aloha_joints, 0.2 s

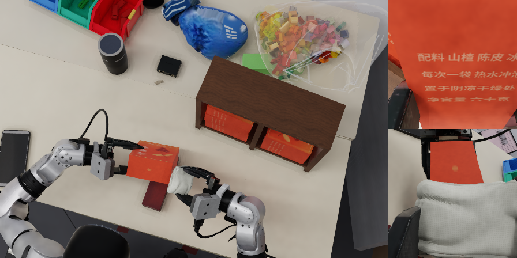R joints -32 -60 -6 -15 38 5 72, 255 -86 235, 16 95 -25, 82 2 57, 56. L joints -38 56 -23 -12 -27 -1 -50, 292 38 156, 28 -92 -27, -83 -9 -55, 49. Camera 42 -174 1392, 28 8 -96, 30 -95 0
[-0.663, 0.986, -0.394, -0.211, -0.469, -0.017, -0.877, 0.60, -0.559, -1.045, -0.109, -0.258, 0.664, 0.094, 1.250, 0.68]

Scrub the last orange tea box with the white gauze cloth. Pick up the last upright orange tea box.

[-0.539, 1.012, -0.287, -0.225, -0.652, -0.111, -0.949, 0.07, -0.634, -1.072, -0.137, -0.332, 0.855, 0.278, 1.213, 0.20]
